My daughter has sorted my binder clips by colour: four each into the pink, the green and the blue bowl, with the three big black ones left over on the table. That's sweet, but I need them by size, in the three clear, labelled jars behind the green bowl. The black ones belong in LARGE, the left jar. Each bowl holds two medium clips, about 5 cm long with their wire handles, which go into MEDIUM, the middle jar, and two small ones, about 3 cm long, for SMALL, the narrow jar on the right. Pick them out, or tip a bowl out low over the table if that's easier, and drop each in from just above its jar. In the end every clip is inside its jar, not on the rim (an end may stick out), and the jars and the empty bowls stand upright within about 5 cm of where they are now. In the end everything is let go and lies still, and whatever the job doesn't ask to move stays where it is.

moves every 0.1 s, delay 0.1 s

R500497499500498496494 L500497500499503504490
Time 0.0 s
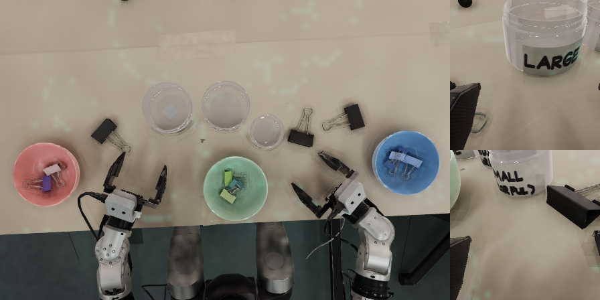C591 R540674241428526564569517571081e564653167 L458667247532521592594501467082e446659158

R500493499500496491494 L500495499498506508490
R500486499499490480500 L500488499496512517494
R500481498498486472500 L500484498495517524500
R502480500498484467500 L498483499494520528500
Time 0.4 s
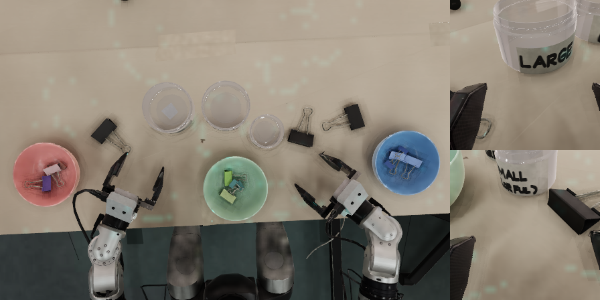C591 R541669241428541556563503578076e569648170 L458664246540532586587517453073e439655162

R503481501498484466500 L496484499493521529500
R507485505498484465500 L492486501492521530500
R511489507497484465500 L490489502492521531500
R515494510497485464500 L488493504492520531500
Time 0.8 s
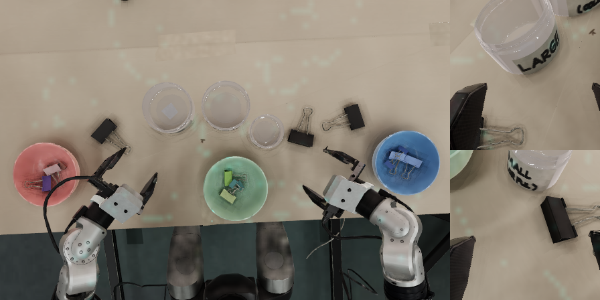C591 R542662243441569542540480590076e576636179 L458658246547557568557539428073e427643171

R519497512497485464500 L485496506492519530500
R524502516496486463500 L483497508492520530500
R526504518496486463500 L481500509492521531500
R529506519496486462500 L478503510492521532500
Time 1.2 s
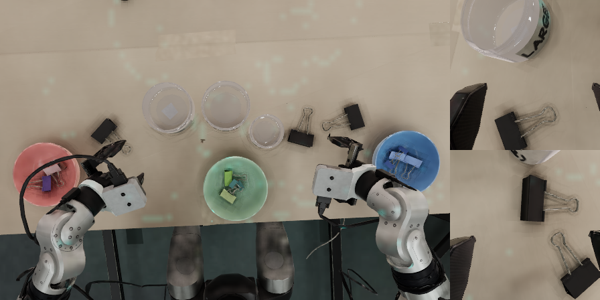C591 R546659249468589532508469595076e576626191 L455656248538578550518546413073e423630182

R531505519496486462500 L476506510492521533500
R530504520497485462500 L473507512492520533500
R530502521498485462500 L472506513492520533500
R529499521498485463500 L472505513492520533500
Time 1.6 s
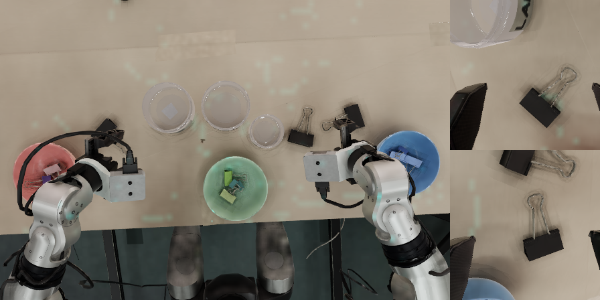C591 R554660256504596527474475593076e571622201 L449657252516593533475536410073e426624193

R527497521499486465500 L471504513492521534500
R523499518499490472500e489490514 L472502513493520532500
R520500515500493479500e492491510 L473501513494519530500e515483520
R516505511501497488500 L477502511496514523500e511484514
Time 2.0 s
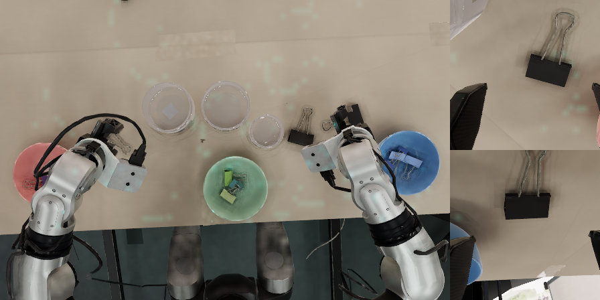C591 R560661262530591529454487588076e567620206 L442659256490597524445514418073e431622201

R512509509501499495500 L481505508496510517500
R507503507 L487509506498504509500
R505498505 L491507508501500503500
R503495505 L494501507502498500500
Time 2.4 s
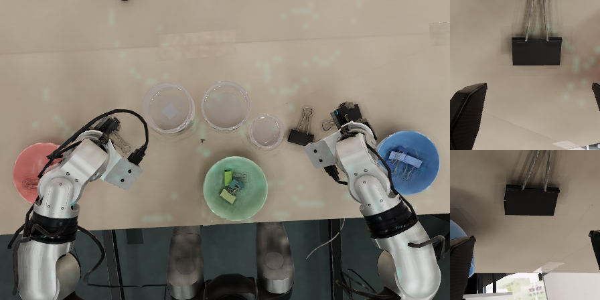C591 R563664264535589529450492586076e565620207 L437663258474594521433497426073e434619205

R503494505 L496498505
R503494504503501499500 L497495504
R502494504 L499493505503499499500
R501494504 L499493504503499499500
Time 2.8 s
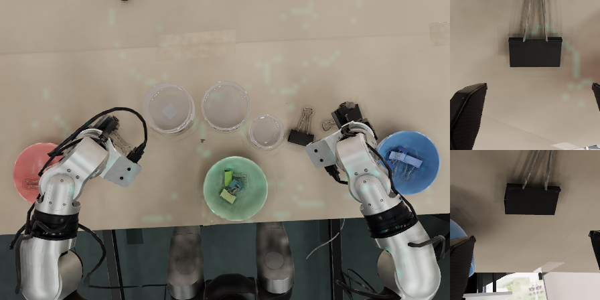C591 R564664264536588529451491587076e565620207 L436664258473594520433497426073e434619205

R501495503 L499493504503498499500
R501497502 L499494504502498499500
R501498501 L500495503
L500497502
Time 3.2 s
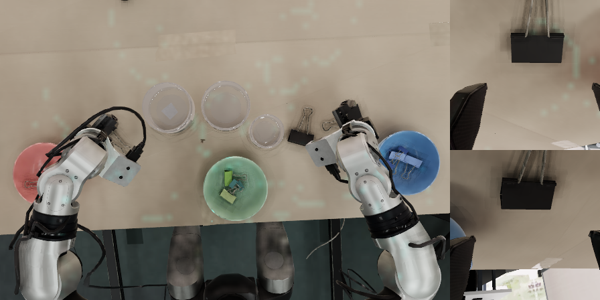C591 R564663265536588531451490587076e565620208 L436663259474594521434499425073e434619205

hold
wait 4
R502509502497502499492
R504517504494503497492
R507526506491503496495
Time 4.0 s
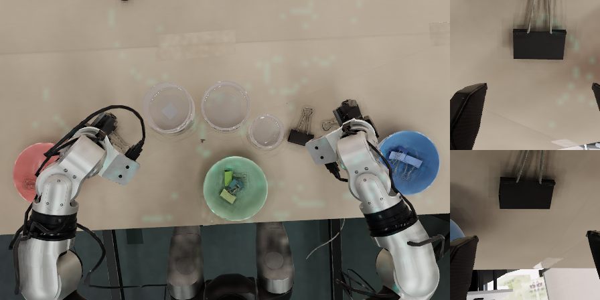C591 R564665266537588528453492588069e563621209 L436663259474594522434499425073e434619205

R510530506490503495500
R512526504493503496500
R514521501496502497500
R513518501
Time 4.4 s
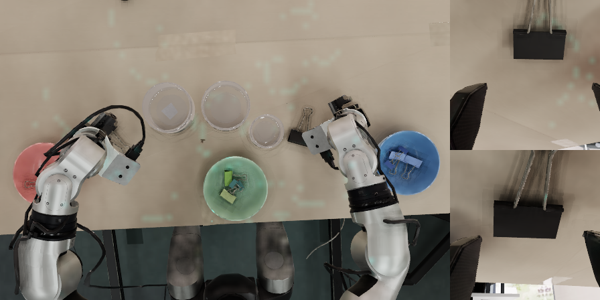C591 R566673268541589520455500589067e556623214 L436663259474594522434499425073e435619205

R510518502
R508515501
R507511500
R504505500499499499460
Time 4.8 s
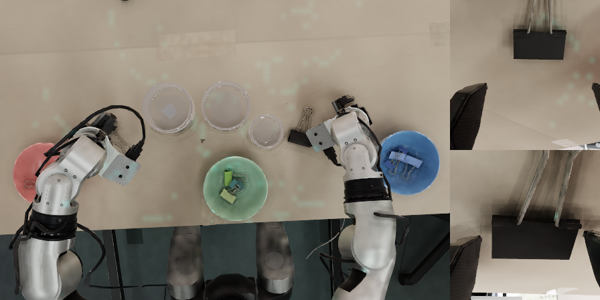C591 R569679269541589520456500590067e552625215 L436663259474594522434499425073e435619205

R502503499499499499460
R499493497498499498460
R496484496498499498460
R493469496499499499460
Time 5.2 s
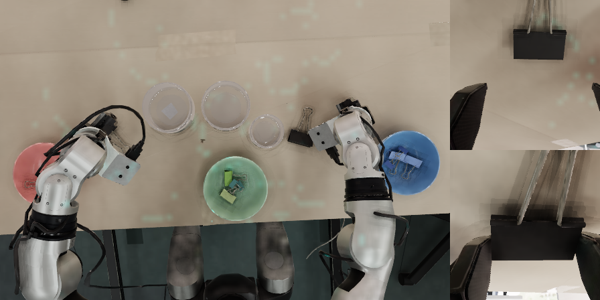C591 R570676269543588519456502590051e553624215 L436663259474594522434499425073e435619205

R488459497500499501460
R488465498
R489478498
R493491498
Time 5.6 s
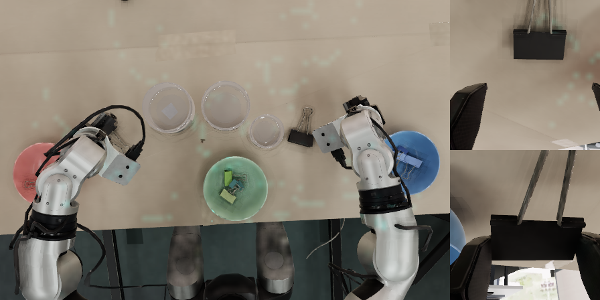C591 R568664268543588520456501590051e557619213 L436663259474594522434499425073e435619205

R496497499
R498500499
R498500500
R498500500
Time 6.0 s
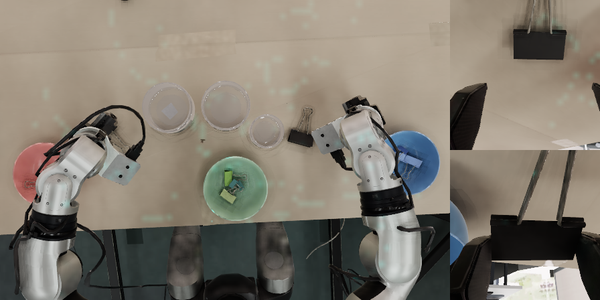C591 R568663268542588520456501590051e558618213 L436663259474594522434499425073e435619205

R498501500
R498501499
hold
hold
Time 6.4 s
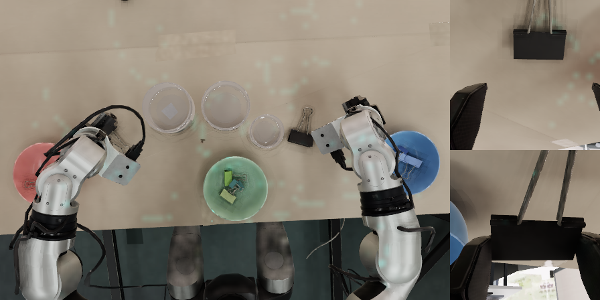C591 R567663268542589520455501590051e558618213 L436663259474594522434499425073e435619205

hold
hold
R491495501501500504490 L498509501501501500493
R484489502502500508490 L496517502501501500493
R461482499506502518490 L494526502
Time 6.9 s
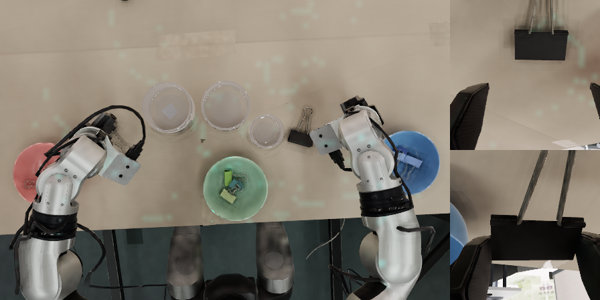C591 R566662268540589520455500589051e558618213 L436664260474594522434500425068e435620205

R444477495508503527490 L493530502
R428483487510503532490 L492527502
R423490481510503534490 L492522502
R420494482511503534490e507510493 L492519502
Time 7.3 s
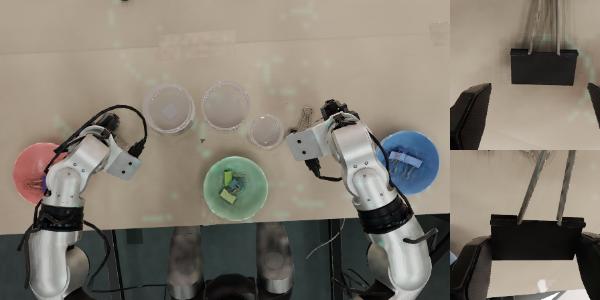C591 R543657263508596526463479590051e561619211 L434674261475594523433501426066e436623206

R419492487512504535490e499512499 L492519502
R421494496511505535490 L493516501
R422496504510505536490 L493513500
R425493519511505535490 L495507499499500501460
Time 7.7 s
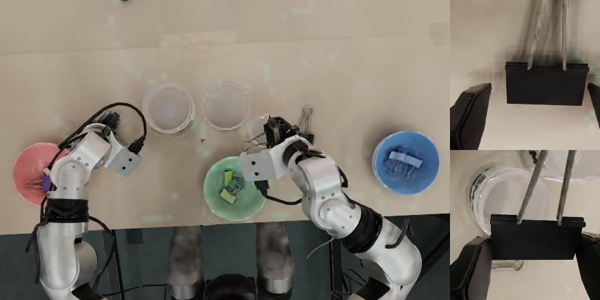C591 R513657259469588537481456588051e557626211 L433679262475594523433501425066e438625208

R430492528511506534490 L497504498499500501460
R434494535510507533490 L498501499499500501460
R437496537510506532490 L498501499499500501460
R446499534509505528490 L499492497499500501460
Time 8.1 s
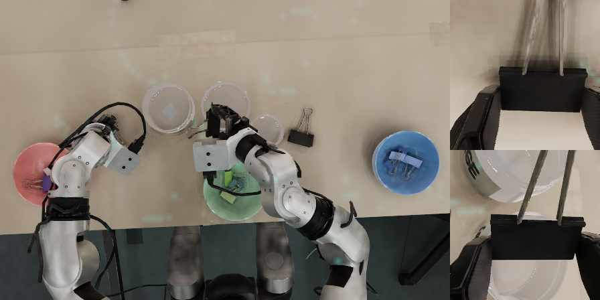C591 R486656268439564547506445583051e544636213 L432679262475594522433500425050e438624208

R454502530508505525490 L500482496500500501460
R469503521506504518490 L504466497
R478501514505502512490 L508455498
R489498507504501506490 L508462498
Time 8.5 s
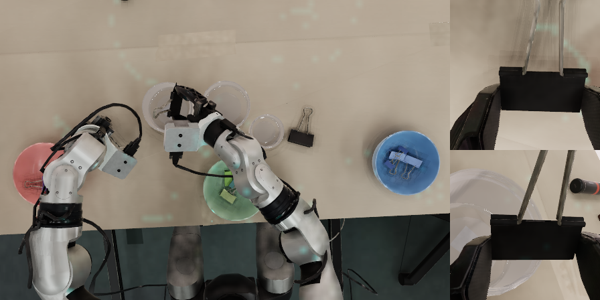C591 R472658276429545554523443579051e532639213 L432669261472593522434498425050e436622207

R494497502502500503490 L506475498
R497496500 L504488498
R496496498 L503494499
R496496498 L502498500
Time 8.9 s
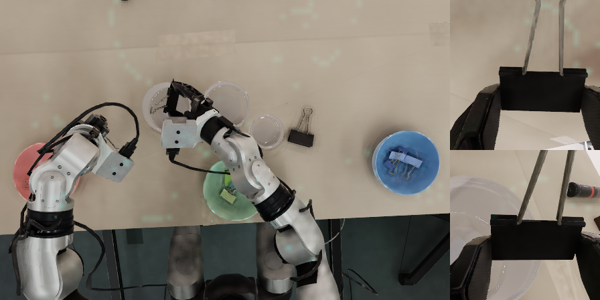C591 R472658276429544555525443578051e530639213 L433663260473594522434499425050e435619206

R496496498
R496497499
R497498499
R498499499
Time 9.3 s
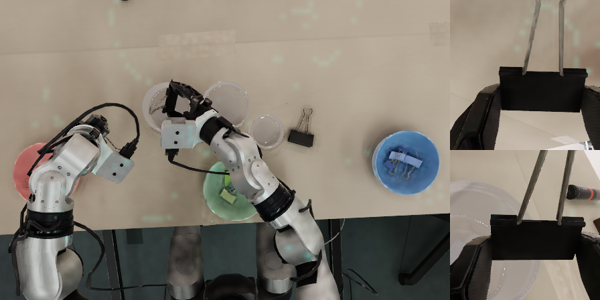C591 R471658276428543555525443578051e530639213 L433663260473594522433499425050e435618206

hold
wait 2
R496500501
R492499503
R494501503
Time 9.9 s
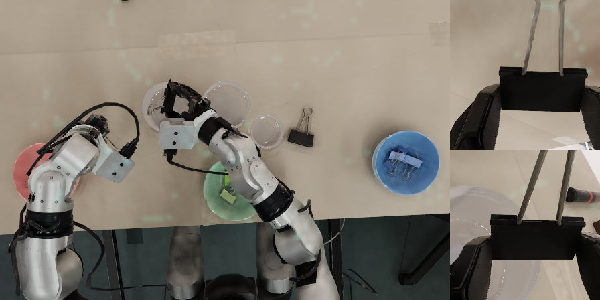C591 R469657276427542555525442578051e529638213 L433663260474594523433499425050e435618206

R499503502
R502503501500501500515
R501501501500500500515
R501502500499500500512
